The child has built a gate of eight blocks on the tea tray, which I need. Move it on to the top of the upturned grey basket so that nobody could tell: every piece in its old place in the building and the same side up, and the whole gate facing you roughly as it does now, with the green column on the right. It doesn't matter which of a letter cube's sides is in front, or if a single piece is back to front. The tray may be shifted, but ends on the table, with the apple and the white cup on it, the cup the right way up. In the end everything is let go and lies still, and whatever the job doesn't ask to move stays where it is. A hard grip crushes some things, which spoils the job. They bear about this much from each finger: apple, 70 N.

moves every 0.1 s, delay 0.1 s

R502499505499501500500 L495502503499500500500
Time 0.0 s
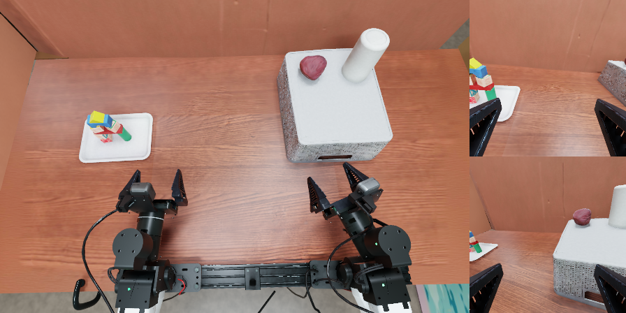C569 R554647297459502591590516540100 L452648295503508600600494498100

R505497509498502499500 L490503505497500501500
R509495519495503498500 L479507511494500501500
R514489527494505497500 L474508515492502502500
R512482525496505497500 L479506513493505502500
R513476527498504497500 L483502514494508503500
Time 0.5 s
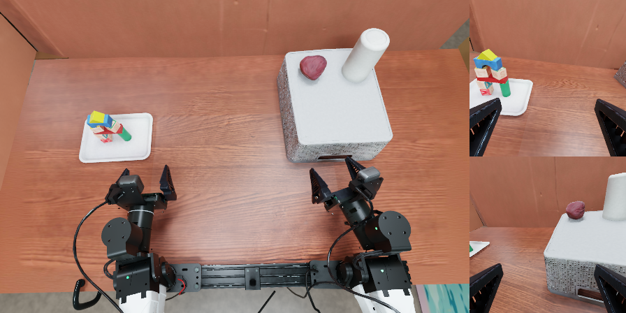C569 R558650304464513592592519533100 L440656299495520598600493506100

R515472531499505496500 L481491517497508504500
R518471536498507495500 L474491521496507505500
R513475528500505496500 L481490516498506504500
R515473529500506496500 L479490517498506505500
R519473533499507495500 L474490519498505506500
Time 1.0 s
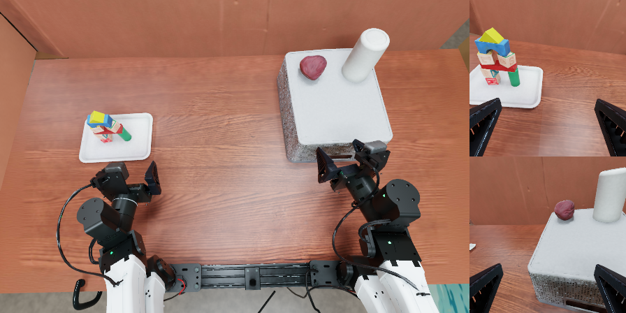C569 R562646314469521593594519527100 L431660304499532595600493504100

R523471539498509494500 L465490523497504507500
R519477530499507495500 L473491518498503506500
R520477530499508495500 L472489519498503507500
R522477533497508495500 L468492520497503507500
R524471539498509494500 L461495522495502507500
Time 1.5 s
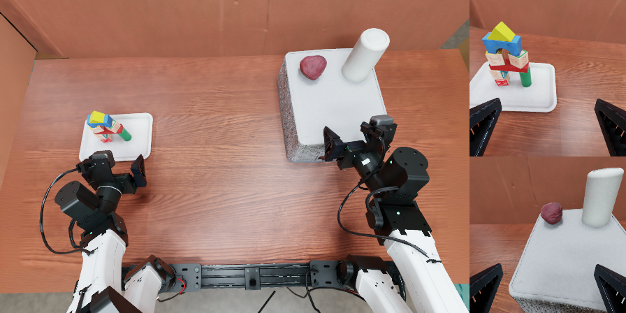C569 R568642326477532592597518518100 L418663311499542591600496503100

R520474531500508494500 L470493518497502506500
R521475531499508494500 L472492517498502506500
R524475534497509494500 L470493517498502506500
R527472541497510494500 L465495519496501506500
R521476530500508495500 L474493514498501505500
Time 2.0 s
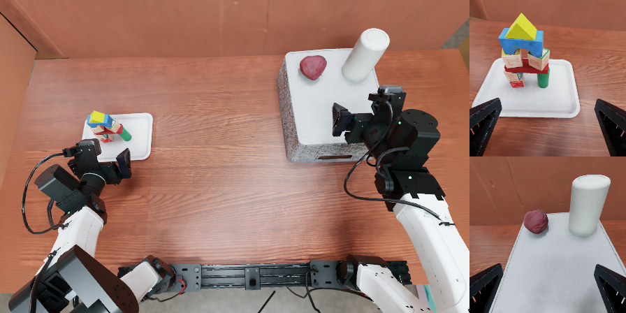C569 R575637339486541590599514509100 L407667317498551586600499503100

R521477530499508494500 L480490511500501505500
R523478533497509494500 L483491509501500505500
R525474539497509494500 L483492509500500504500
R522477530499508495500 L484492507500500504500
R521479526500507495500 L486490506501499504500
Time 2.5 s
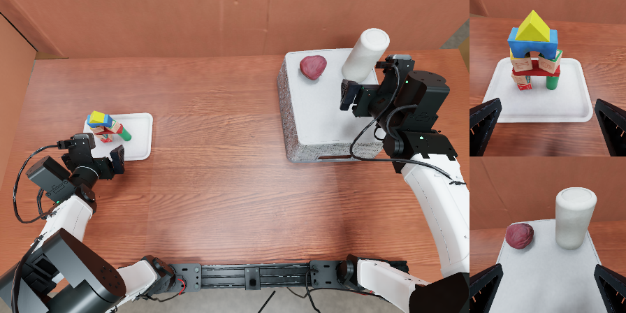C569 R581633350495548587599510500100 L403667319498554584600501501100

R519481523500507495500 L488490505502499503500
R518482522500506495500 L490491504502499503500
R516484519500506496500 L490490504502499503500
R515485517500505496500 L490490504502499503500
R514486515501505496500 L490490504502499503500
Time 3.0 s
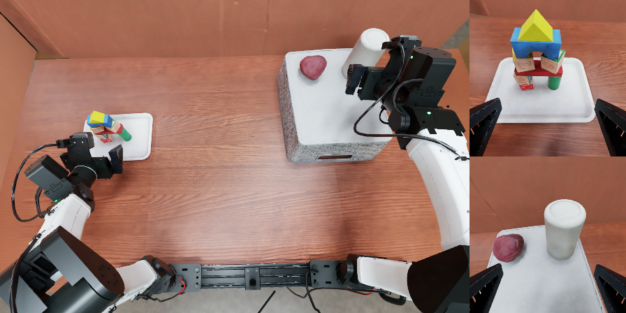C569 R584630357501552586600507495100 L402667320498554584600502502100

R512488512501504497500 L492492504
R512488511501503497500 L496496502
R511488512501503497500 L498498501
R512487513501504497500
R511488512501504497500
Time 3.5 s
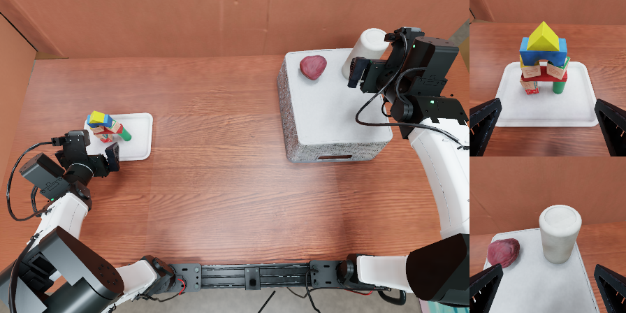C569 R586629359503553585600506492100 L400665321496552585600504502100

R510489510502503497500
R509490508502502497500
R508491506502502498500
R508491506502502498500
R508491506502502498500
R508491506502502498500
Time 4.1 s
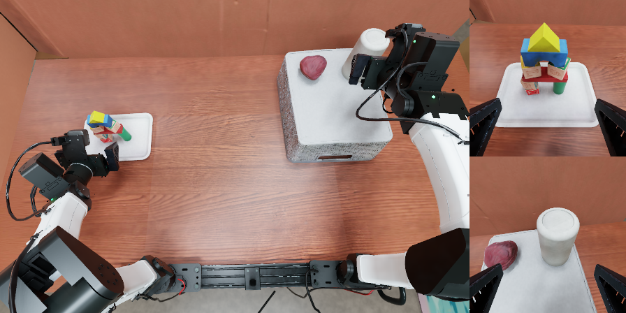C569 R587628361504553585599505491100 L400665321496552585600504502100

R507493505501502498500
R504496503
R502499501
hold
hold
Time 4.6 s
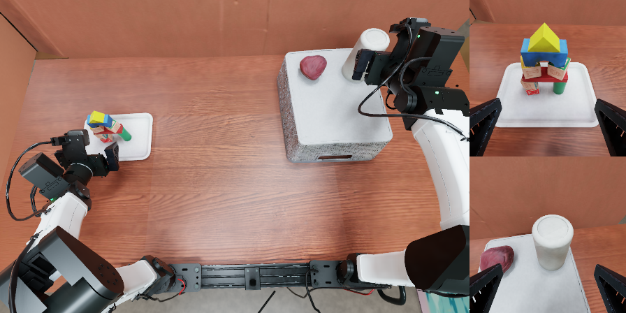C569 R588626362507552585599504490100 L400665321496552585600504502100

hold
R501502504 L499503504
R502504507 L498505508501500501500
R505509516 L496510518
R508513523 L496513525501499502500
R507513526 L498515528
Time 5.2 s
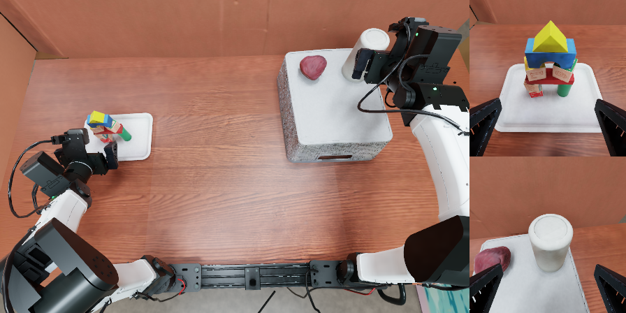C569 R590629366508553584599503489100 L397668325494551586600507503100

R505513525 L501515527
R501510524 L501512525
R500507524503498500500 L501511523
R499507522502498501500 L501509519
R499507519 L502508516
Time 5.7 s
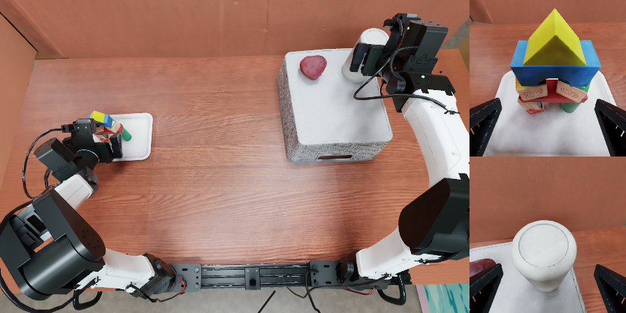C569 R593636376508554584599503488100 L397674334493552585600507503100

R498505516 L503506514
R498503514 L503505514
R498502513502498501500 L503505513
R497502513502498501500 L503505512
R497502511 L504503508
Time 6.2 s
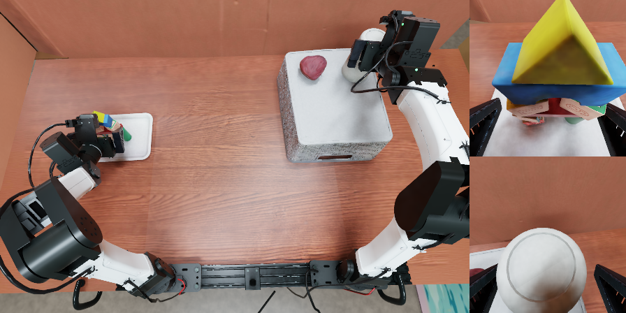C569 R593639381508554584599503488100 L396676339493552585600507504100

R497502510 L505501506
R497500508502498501500 L505500504
R496499506502498501500 L505500504
R496498504502498501495 L505500504501500500495
R496498503502498501495 L505500504500501500495
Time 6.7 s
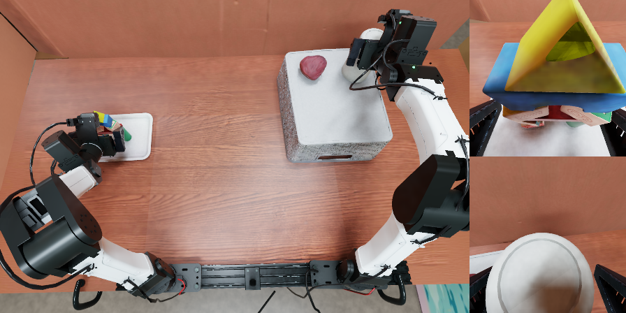C569 R594640383508554584599503488098 L396676340493552585600508504098

R496498503502498501491 L504501502500500499491
R496498503502498501491 L502501500500500499491
R497500502501498501491 L501502500500500499491
R497501501500499501491 L500501499500500500491
R498502500500499500491 L500501499500500500491
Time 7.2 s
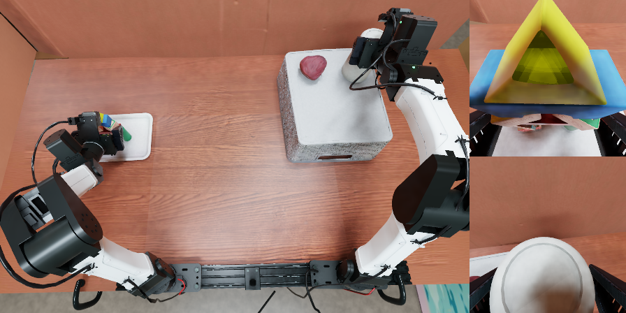C569 R593639384507552585599504490082 L397676341493551586600507504085

R499501500500500500491 L500501499500500500495
R500501500500500500491 L501501499499500500495
R500502499500501500491 L501501499499500500495
R500502499500501500495 L500501499500500500506
R500502499500500500495
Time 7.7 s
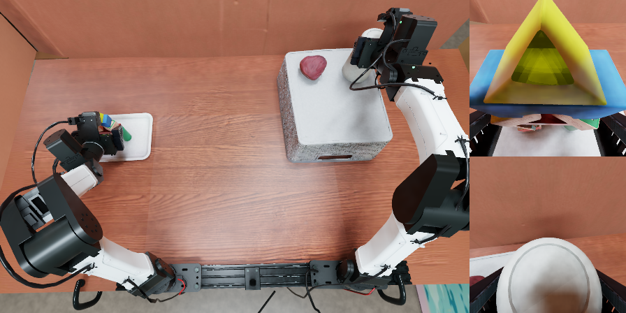C569 R593639384506552585599504490076 L397676341493551586600507504085

R500497500500501500495 L500497500
R500493501501500500506 L499492501501500501500
R501487501 L499486501
R501481502502500499500 L499480502
R501470502 L499472501
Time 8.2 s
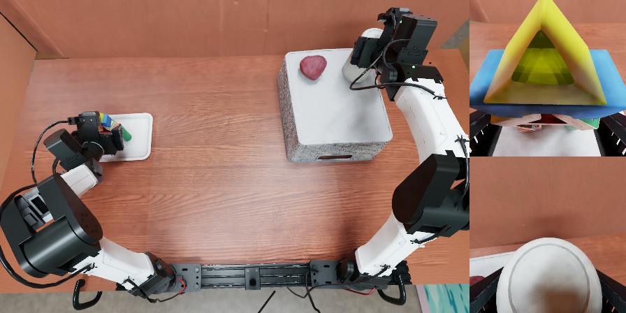C569 R593639384506553585599504490076 L397676340494553585600506504085

R501460503504500499500 L499465501502500502500
R501458503505501499500 L498465503504500503500
R500463502505500499500 L497465505506501504500
R500473500503500499500 L498469505505501504500
R500478499 L499472504504501503500
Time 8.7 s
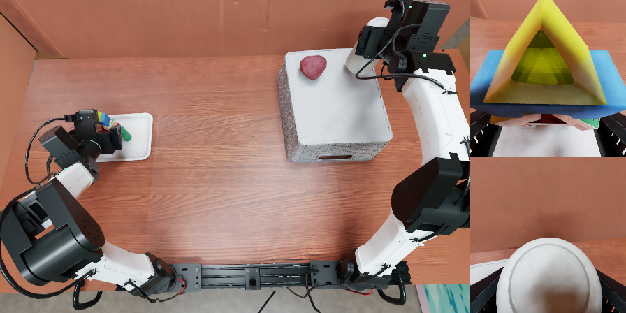C569 R593630384506552585599504490076 L397674339494556583600504504085

R500478500 L498472504505501503500
R500478499502501500500 L498471505506501504500
R500479499501501500500 L498472505506501504500
R500481499 L498472505506501504500
R500483500 L498476504505501503500
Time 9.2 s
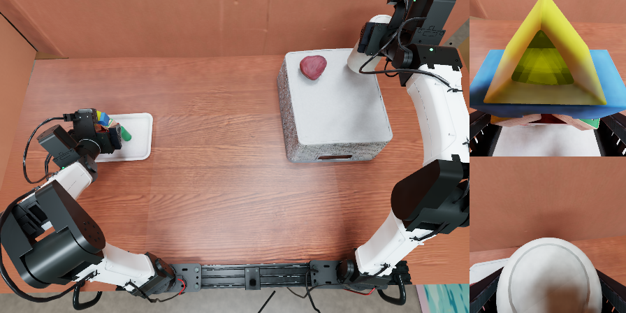C569 R593628384506554584599504490076 L397670340494554584600505504085

R500485500 L499486503503501502500
R500486500 L501497501
R500486500 L502502499
R500486500 L502503499
R500487500 L502502499
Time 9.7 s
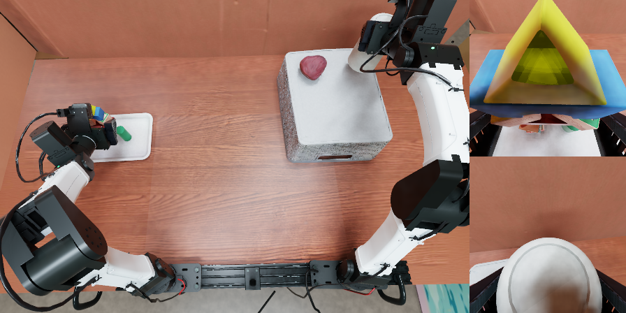C569 R593627384506553584599504490076 L397666341493551585600507504085

R500491499 L501502499
R500494499 L501502499
R500496499 L501502499
R500495499 L500502499
R500496499 L500503499
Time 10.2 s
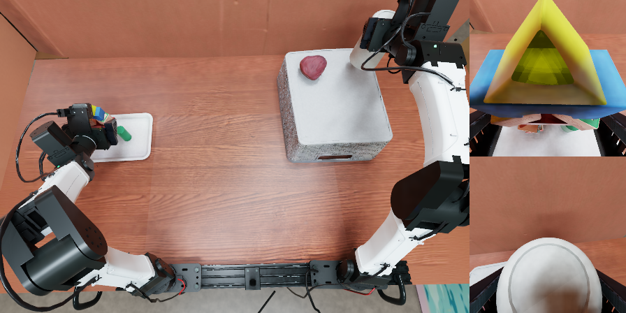C569 R593625384507553585599504490076 L397666341493551586600507504085

R500497499 L500503499
R500497499 L500502500
R499497499 L501502500
R499497499 L500502500
R500497499 L500502499
R500497499 L500502499
R500497499 L500502500
R500497499 L500502500
R500497499 L500502500
R500497499 L500502499
R499497499 L500502499
R499497499 L500502499
R500498499 L500502500
R505497499 L504503499
R510498499500501500500 L508503499
R523497500500504500500 L518505498
R537497500500507500500 L527505498
R547499502501509500500 L534502497
R550507503499509500500 L534498497501497500500
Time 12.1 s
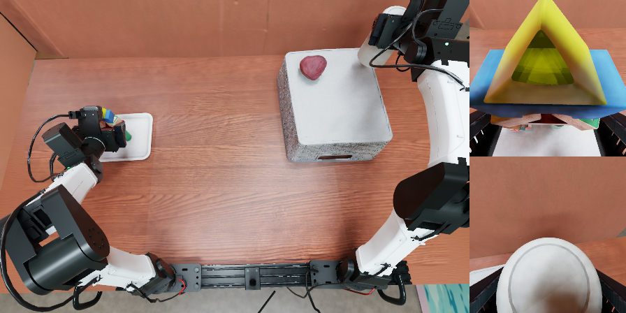C569 R602620383512550586599504484076 L406670340497553585600507500085

R546517505497508500500 L531497497502496500500
R541523508495508501500 L531499497501495500500
R537528508494507501500 L533502495500495499500
R534528508495506501500 L533502495501495499500
R527526507495505501500 L533500496501495499500
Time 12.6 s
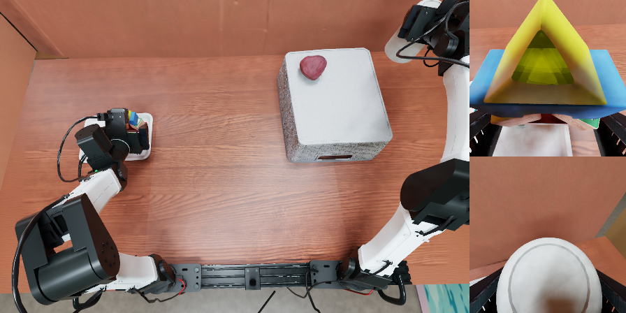C569 R617618383521549585597504474076 L423672339499553585600507498085

R522524506496504501500 L533501496501494499500
R517523507496503501500 L532501496501494500500
R512524507496502501500 L532501496501493500500
R510525507496502501500 L531502495501493500500
R509526507495502501500 L530501496502493500500
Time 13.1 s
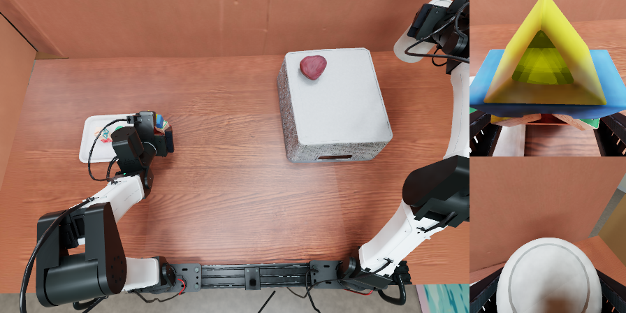C569 R621618383523549584596503471076 L442674338500554584600507495085

R508526507495501502500 L529501496502492499500
R508526507495501502500 L530501496502492499500
R508526506495501501500 L529502496502492499500
R507524505496501501500 L529503495501492499500
R504515502497501501500 L529506495500492499500
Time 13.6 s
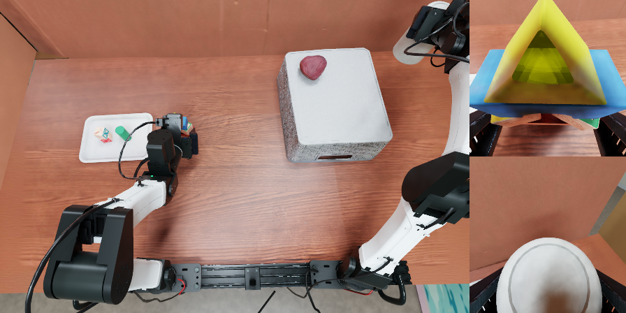C569 R623623384524551582595503470076 L459675337501552585600506495085

R501506500 L527509495500492500500
R500502500 L528511496500492500500
L528510498500492500500
L528506500501492500500
L530501504502492499500
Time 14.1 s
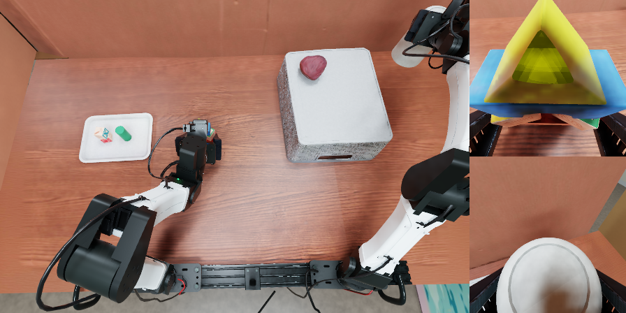C569 R623624384524552582595503470076 L476679333502554584600507494085

L532499505503491499500
L531500505503492499500
L531502504503492499500
L531502504503492499500
L530501504503492499500
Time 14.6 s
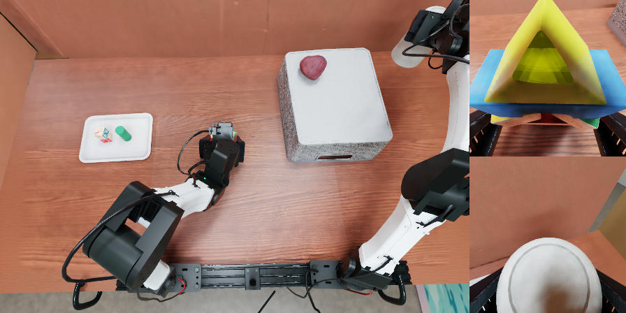C569 R623624384524553582595503469076 L493681333502554584600506494085

L530503504503492499500
L527503504503492499500
L517503504503492499500
L510507504503492499500
L506510505503492500500
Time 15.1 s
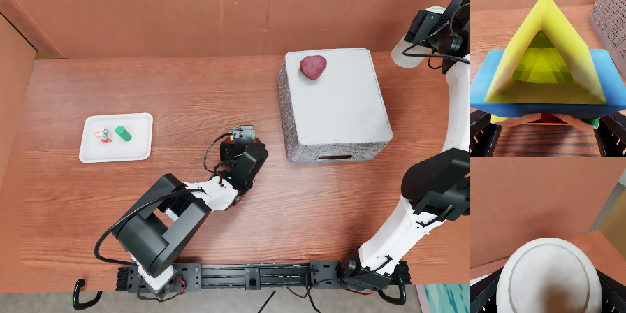C569 R623624384524553582595503469076 L505684332501554584600505495085

L504509505502493500500
L502508505503494500500
L499505507504495499500
L498507506504495500500
L497509504502495501500
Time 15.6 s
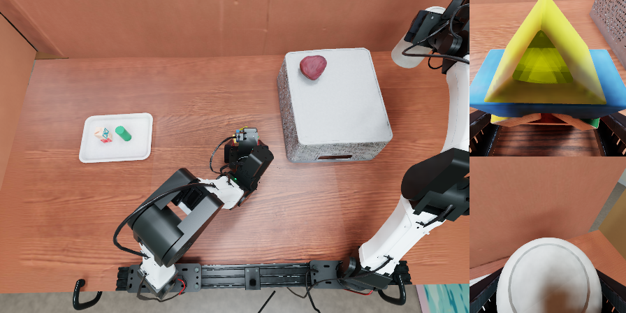C569 R623624384524553582595503469076 L507689333500554584600505496085

L496509503502495501500
L496508504502495500500
L497504504503496500500
L496505503502496501500
L496506503502496501500
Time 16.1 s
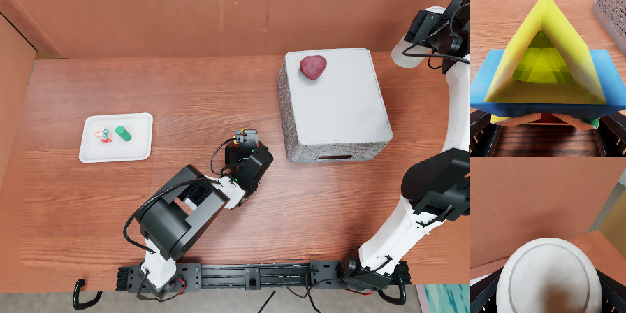C569 R623624384524553582595503469076 L507691333500553585600505497085

L495506502502496501500
L495504502502496501500
L495504502501496502500
L495503501501496502500
L495503502501496502500
L495503502501496502500
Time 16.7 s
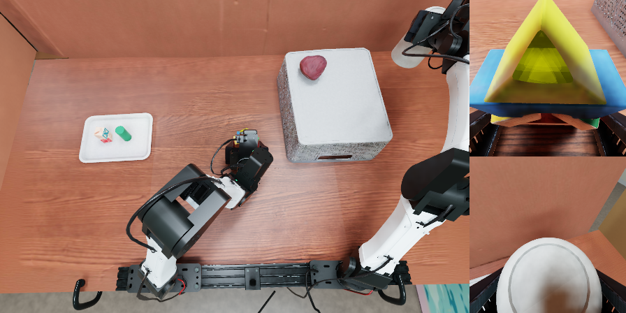C569 R623624384524553582595503469076 L507692333500553585600505497085

L495503501501496501500
L496503501501497501500
L497503500
L498503500
L498503499
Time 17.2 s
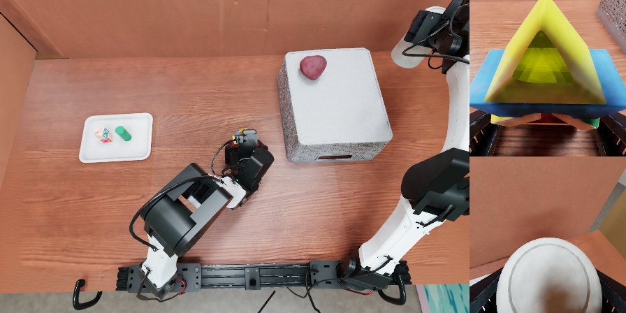C569 R623624384524553582595503469076 L506692334497551586600505501085

L499503499
L499503499
L499503499
L499503499
L500503499
L500503498
L500503499
L499503499
L499503499
L500501499
L500500500
L500499500499501500515
L501500500499501500515
L502497500500501500509
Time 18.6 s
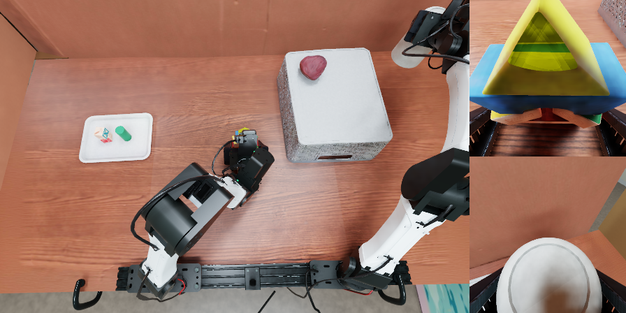C569 R623624384524553582595503469076 L506693334496551586600506502099

L503497500
L503497500
L503497500
L503494497
L503491494
L501486490
L502481486
L502477483
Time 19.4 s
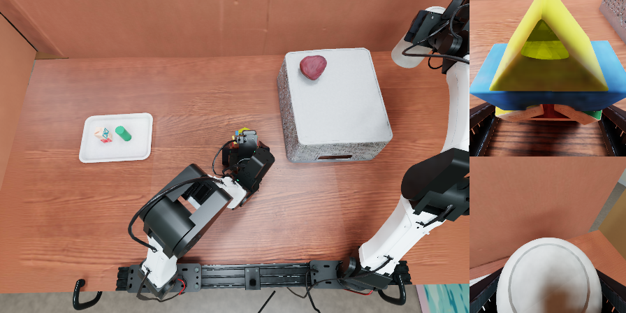C569 R623624384524553582595503469076 L506692331495554584600509500099

L501472484502500497500
L498463484504498495500
L496455484505497494500
L483458486505497494495
L470466489504496494495
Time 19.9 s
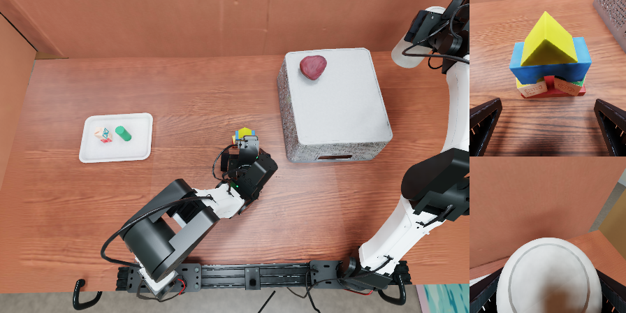C569 R623624384524553582595503469076 L505684324496556583599510498097

L469477491503496495491
L464484494501497496491
L463487494501498496491
L458488494500499496491
L473488497502500496491
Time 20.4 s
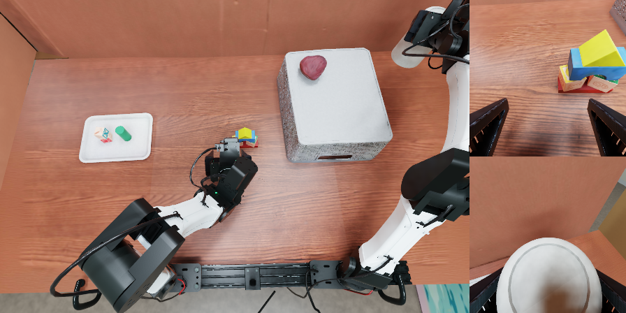C569 R623624384524553582595503469076 L489681320492557582600509503081

L474487498502501496491
L471488497501501496491
L461488496501500496491
L474489497502501497491
L475491497501502497491
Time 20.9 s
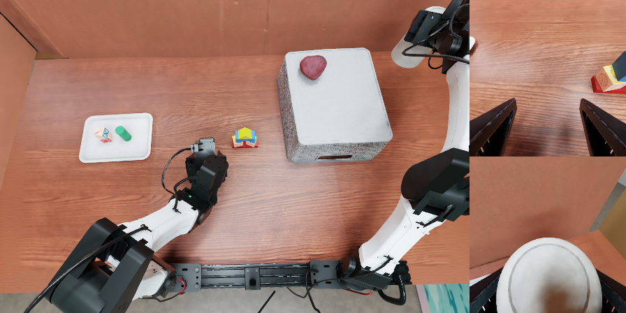C569 R623624384524553582595503469076 L474680319491559580600507506064

L471492499500503497491
L461490499500501497491
L475491499501503498495
L478492500501504498500
L473493501501504498500
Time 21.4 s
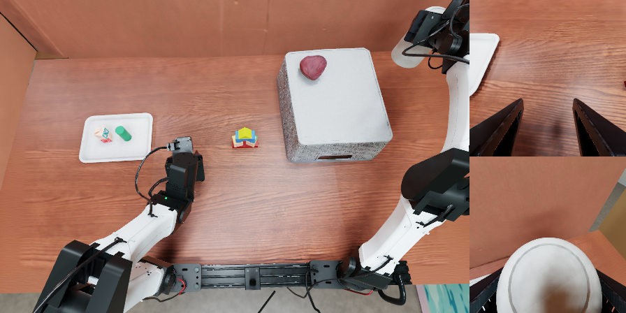C569 R623624384524553582595503469076 L461679319490562578600506507052

L463492501501502498500
L477491501501504498500
L479491502501505498500
L475489505502505498500
L466486509503503498500
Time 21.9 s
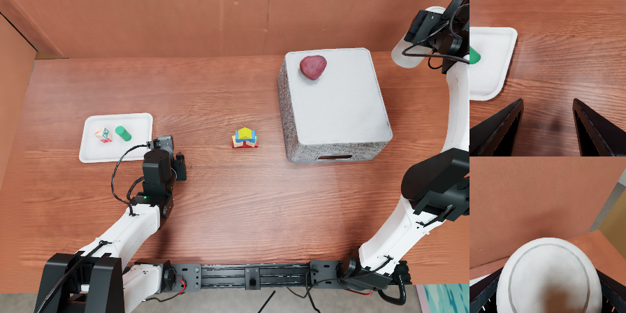C569 R623624384524553582595503469076 L445681318489566574599506510052

L478483510504504499500
L479482515505505499500
L473484515504504499500
L464485516503502499500
L476484514504504499500
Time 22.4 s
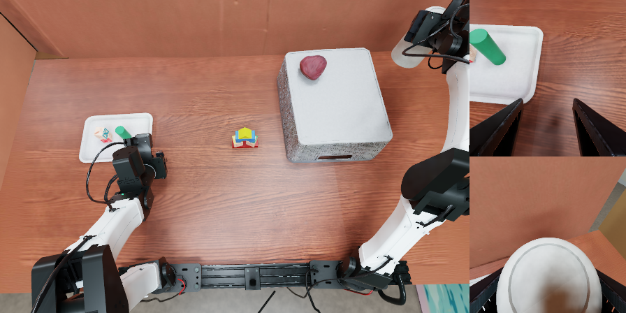C569 R623624384524553582595503469076 L431680320488568572599505512052

L476483515504504500500
L472484516504504500500
L465483517504503500500
L474483515504503500500
L479483515504504500500
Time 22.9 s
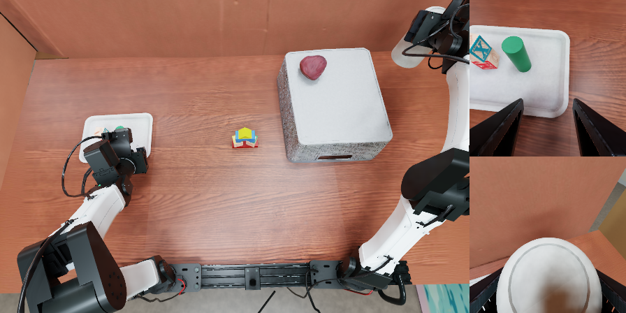C569 R623624384524553582595503469076 L418680323489570570599504512052

L482484514505503500500
L481485513505502501500
L484485512505502501500
L486485511504502501500
L487485510504502501500
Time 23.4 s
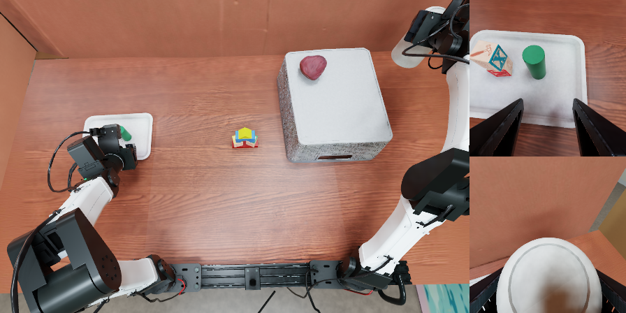C569 R623624384524553582595503469076 L412679325490571570599503511052

L491485509505502501500
L492485509505502501500
L491486509505501500500
L489485510505501500500
L489485510505501500500
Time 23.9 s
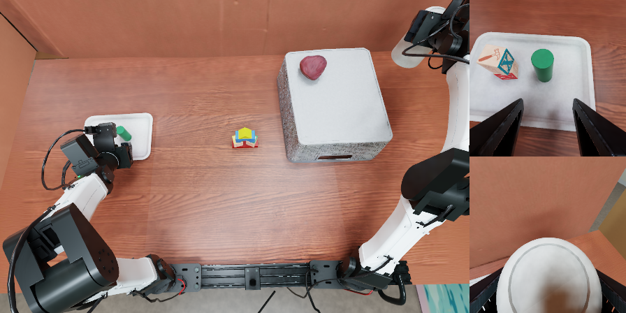C569 R623624384524553582595503469076 L409679326490571569599503511052

L493486509505501501500
L495486508505501501500
L497486507505501501500
L497486507505501501500
L497486507505501501500
L497486507505501501500
L497487506504501501500
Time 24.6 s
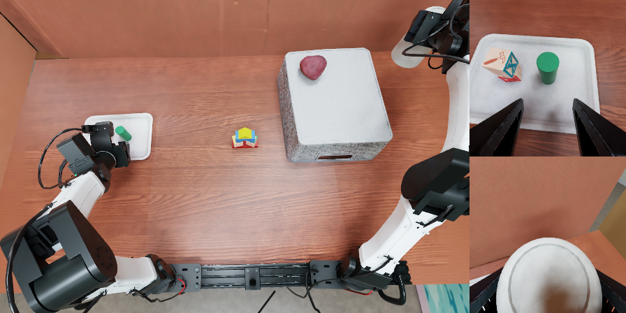C569 R623624384524553582595503469076 L408678327491571570599503510052

L497489505504500501500
L498492503
L499494502
L500496500
L500496500
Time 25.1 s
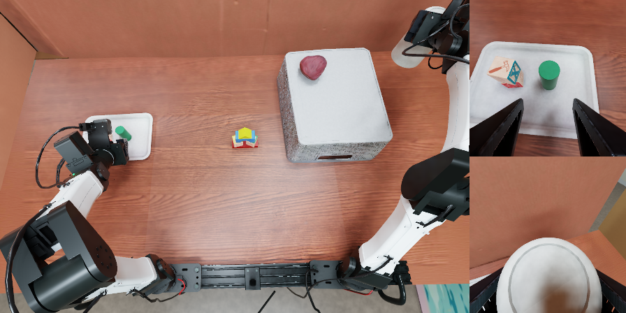C569 R623624384524553582595503469076 L407677328491569572599503510052

L500496500
L500497500
hold
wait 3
L500503502
L500506505
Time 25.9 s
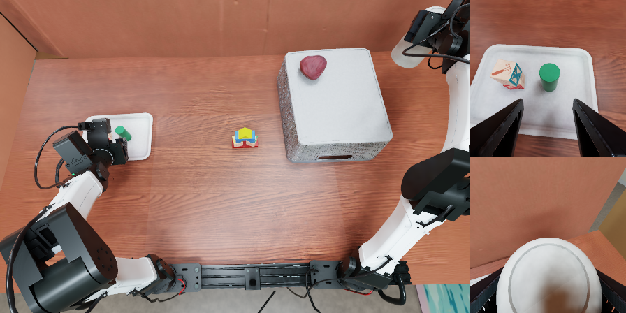C569 R623624384524553582595503469076 L407675329490568573599504510052

L499513513
L499522520
L498531523496500498500
L500535523495500498500
L500530519496499498500
